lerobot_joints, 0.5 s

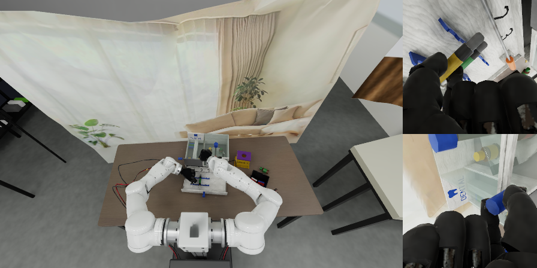R joints -46 -52 31 -104 -89 -18 28, 526 -54 220, 29 -11 -95, -80 -57 -18, 16, tips -18 -139 194, 0 -156 179, -18 -126 102, 0 -129 94, 5 -127 81. L joints 37 -62 -11 -54 119 -33 67, 426 58 56, -5 -10 -99, -9 -99 11, 12, tips -15 149 187, -5 159 181, -16 121 101, -5 122 92, 9 124 83. Camera -127 -53 1317, 62 3 -78, 1 -100 -3
{"right_j1.pos": -46.5, "right_j2.pos": -52.1, "right_j3.pos": 30.7, "right_j4.pos": -104.0, "right_j5.pos": -89.3, "right_j6.pos": -17.6, "right_j7.pos": 27.8, "right_grip.pos": 17, "right_thumb_x.pos": -18.4, "right_thumb_y.pos": -139.4, "right_thumb_z.pos": 194.4, "right_index_x.pos": 0.3, "right_index_y.pos": -156.2, "right_index_z.pos": 178.9, "right_middle_x.pos": -18.3, "right_middle_y.pos": -125.6, "right_middle_z.pos": 102.4, "right_ring_x.pos": -0.4, "right_ring_y.pos": -129.0, "right_ring_z.pos": 93.5, "right_little_x.pos": 5.2, "right_little_y.pos": -126.6, "right_little_z.pos": 81.2, "left_j1.pos": 37.4, "left_j2.pos": -62.0, "left_j3.pos": -11.5, "left_j4.pos": -53.7, "left_j5.pos": 119.4, "left_j6.pos": -32.6, "left_j7.pos": 67.0, "left_grip.pos": 14, "left_thumb_x.pos": -15.0, "left_thumb_y.pos": 149.3, "left_thumb_z.pos": 187.0, "left_index_x.pos": -5.2, "left_index_y.pos": 159.3, "left_index_z.pos": 181.1, "left_middle_x.pos": -16.1, "left_middle_y.pos": 121.4, "left_middle_z.pos": 100.6, "left_ring_x.pos": -5.2, "left_ring_y.pos": 122.0, "left_ring_z.pos": 91.6, "left_little_x.pos": 9.2, "left_little_y.pos": 124.2, "left_little_z.pos": 83.1}

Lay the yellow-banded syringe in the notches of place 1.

{"right_j1.pos": -46.5, "right_j2.pos": -52.1, "right_j3.pos": 30.7, "right_j4.pos": -104.0, "right_j5.pos": -89.3, "right_j6.pos": -17.6, "right_j7.pos": 27.8, "right_grip.pos": 0, "right_thumb_x.pos": -18.5, "right_thumb_y.pos": -139.7, "right_thumb_z.pos": 194.3, "right_index_x.pos": 0.3, "right_index_y.pos": -156.1, "right_index_z.pos": 178.9, "right_middle_x.pos": -18.5, "right_middle_y.pos": -125.7, "right_middle_z.pos": 102.3, "right_ring_x.pos": -0.4, "right_ring_y.pos": -129.0, "right_ring_z.pos": 93.5, "right_little_x.pos": 5.2, "right_little_y.pos": -126.6, "right_little_z.pos": 81.2, "left_j1.pos": 37.6, "left_j2.pos": -63.4, "left_j3.pos": -10.9, "left_j4.pos": -50.8, "left_j5.pos": 120.1, "left_j6.pos": -30.9, "left_j7.pos": 68.0, "left_grip.pos": 0, "left_thumb_x.pos": -15.0, "left_thumb_y.pos": 149.2, "left_thumb_z.pos": 187.1, "left_index_x.pos": -5.3, "left_index_y.pos": 159.4, "left_index_z.pos": 181.1, "left_middle_x.pos": -16.1, "left_middle_y.pos": 121.4, "left_middle_z.pos": 100.6, "left_ring_x.pos": -5.3, "left_ring_y.pos": 122.0, "left_ring_z.pos": 91.5, "left_little_x.pos": 9.2, "left_little_y.pos": 124.2, "left_little_z.pos": 83.1}
